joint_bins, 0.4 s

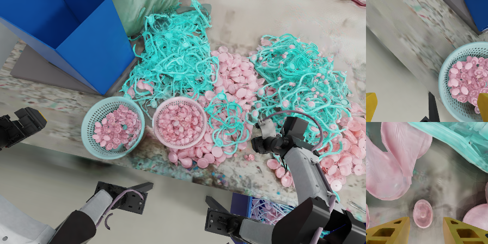R joints -14 101 59 -35 -8 -38, 343 -286 28, 26 10 -96, 43 -90 2, 29. L joints 58 76 98 -85 6 10, 160 450 310, 33 32 -89, 72 -69 1, 94. Camera 151 3 752, 27 6 -96, 22 -98 0

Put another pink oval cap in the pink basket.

127 135 129 132 128 127 80 128 128 128 128 128 128 255
